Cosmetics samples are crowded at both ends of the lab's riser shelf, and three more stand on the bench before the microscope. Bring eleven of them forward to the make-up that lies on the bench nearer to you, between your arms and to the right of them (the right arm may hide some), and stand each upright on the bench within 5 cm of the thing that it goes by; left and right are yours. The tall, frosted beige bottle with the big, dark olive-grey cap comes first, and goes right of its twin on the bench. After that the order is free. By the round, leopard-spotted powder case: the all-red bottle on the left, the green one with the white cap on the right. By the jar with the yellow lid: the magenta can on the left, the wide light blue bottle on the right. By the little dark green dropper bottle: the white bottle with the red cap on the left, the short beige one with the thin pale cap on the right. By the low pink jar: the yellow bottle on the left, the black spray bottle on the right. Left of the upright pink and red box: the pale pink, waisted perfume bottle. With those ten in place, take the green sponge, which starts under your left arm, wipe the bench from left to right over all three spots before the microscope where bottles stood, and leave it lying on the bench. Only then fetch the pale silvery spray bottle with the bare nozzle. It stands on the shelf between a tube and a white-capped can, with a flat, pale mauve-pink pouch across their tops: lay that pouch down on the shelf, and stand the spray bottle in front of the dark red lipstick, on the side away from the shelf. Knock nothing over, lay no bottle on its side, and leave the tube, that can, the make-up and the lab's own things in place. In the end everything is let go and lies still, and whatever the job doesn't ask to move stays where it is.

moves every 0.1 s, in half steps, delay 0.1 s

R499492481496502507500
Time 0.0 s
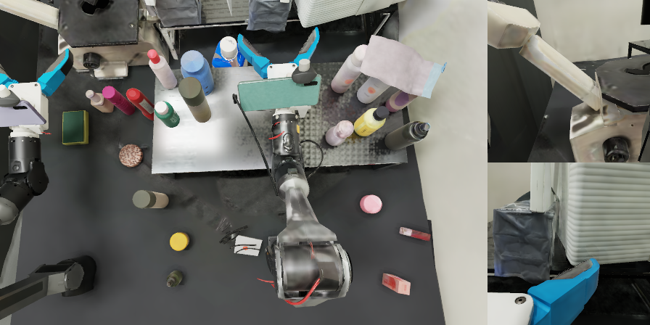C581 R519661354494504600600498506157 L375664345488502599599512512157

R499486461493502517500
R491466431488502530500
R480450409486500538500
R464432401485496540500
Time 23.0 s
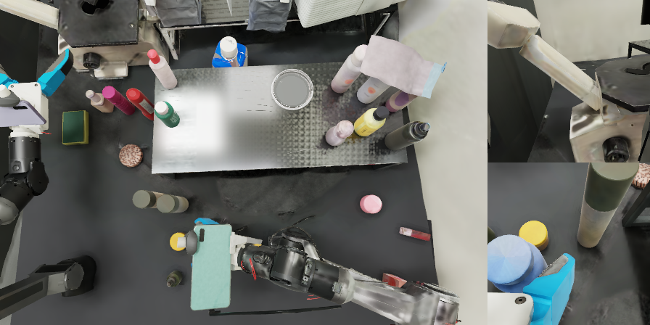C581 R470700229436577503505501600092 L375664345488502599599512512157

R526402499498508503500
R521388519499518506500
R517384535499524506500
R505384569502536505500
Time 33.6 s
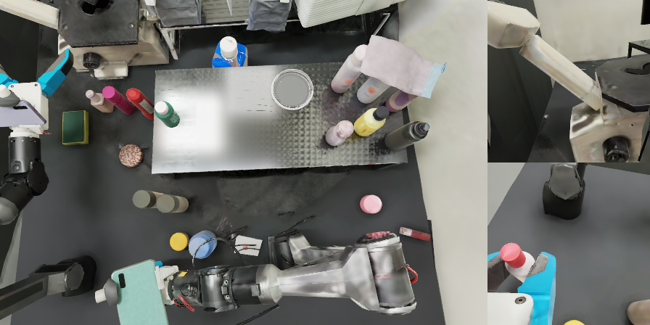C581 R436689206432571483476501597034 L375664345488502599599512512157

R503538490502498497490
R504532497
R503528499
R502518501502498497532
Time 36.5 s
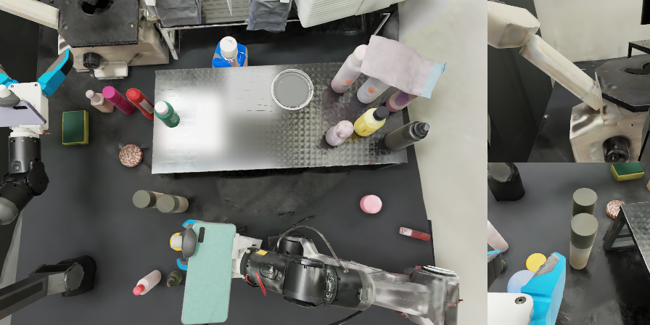C581 R469675235429569512518502598065 L375664345488502599599512512157

R607464620509580508508
R608466609510580506509
R607466599511578504506
R613466593511578501508
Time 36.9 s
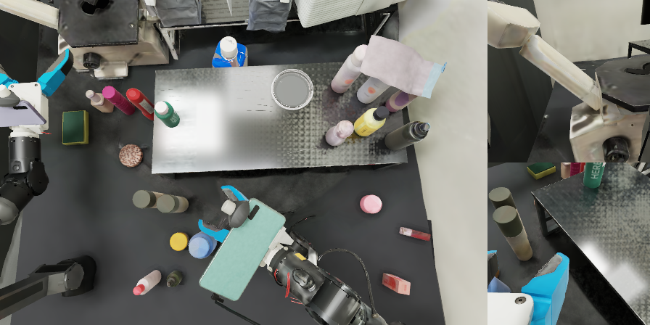C581 R486669255440565547561499579076 L375664345488502599599512512157

R617464589509580500505
R625464580507580499505
R632466572505582498500
R638472561499580497500
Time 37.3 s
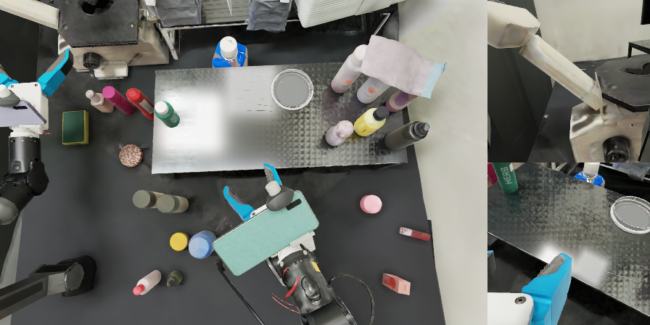C581 R505663268468562572590496544083 L375664345488502599599512512157

R641474554495580497500
R648476547491580500500
R653478542488580500500
R644486538484574505500
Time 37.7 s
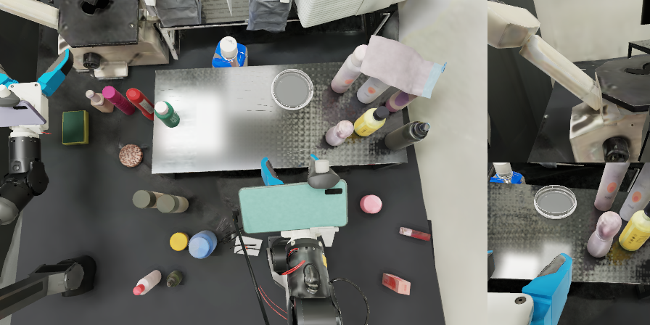C581 R528659277504565576600495500084 L375664345488502599599512512157

R633494536481566510500
R600508534483546514500
R571518533484530516500
R525514528492510514500
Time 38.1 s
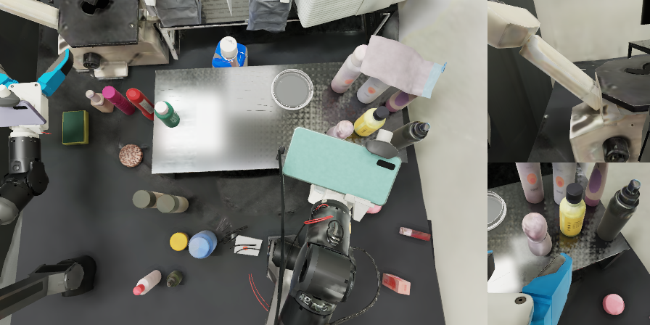C581 R549659282527574562593497463084 L375664345488502599599512512157

R507504520498504508500
R501498510
R498496508
R496496507
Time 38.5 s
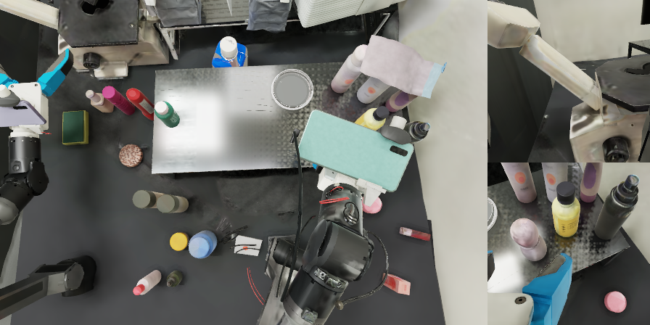C581 R551660284526577559592500460084 L375664345488502599599512512157

R497498505
R499498506
R500498504
hold
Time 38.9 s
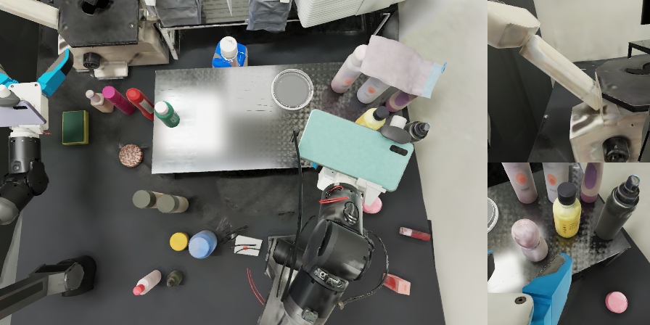C581 R551660284525577559592500460084 L375664345488502599599512512157

hold
hold
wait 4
R505512512
R509522525
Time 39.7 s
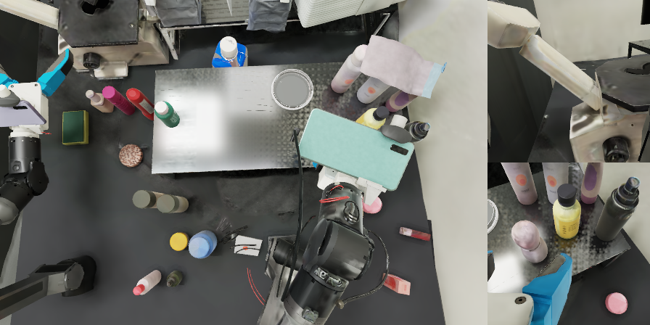C581 R551659285525576559592500460084 L375664345488502599599512512157

R514538536
R518554538
R520558534
R519556531498500499500
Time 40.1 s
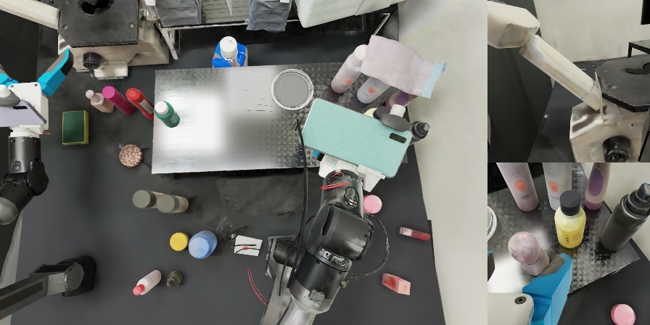C581 R552664291525576560592501461084 L375664345488502599599512512157

R516544520
R514536512
R504520505498500499492
R503514499498500499492
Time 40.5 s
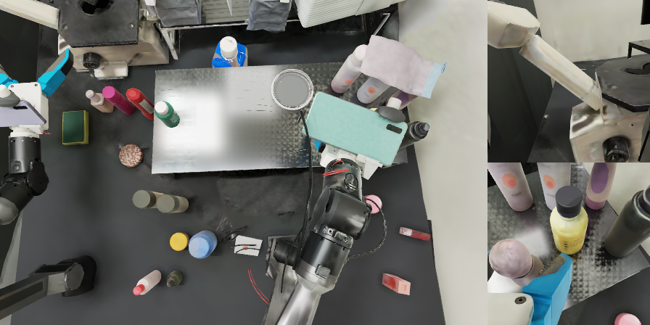C581 R555670296525576560592501461083 L375664345488502599599512512157

R500512496498500499485
R502512492497500498485
R502512492496500500485
R503512490496500500490
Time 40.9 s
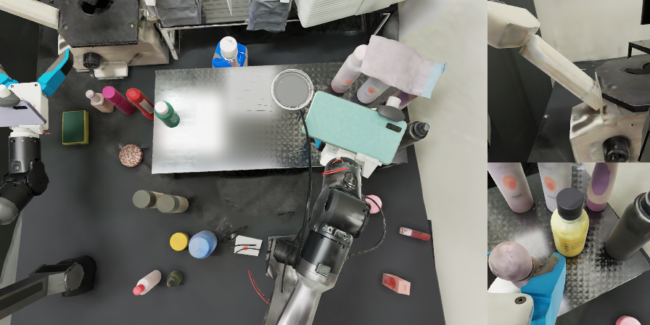C581 R555671296525576560592501461062 L375664345488502599599512512157

R502510492497500501495
R499510493
R500506496
hold
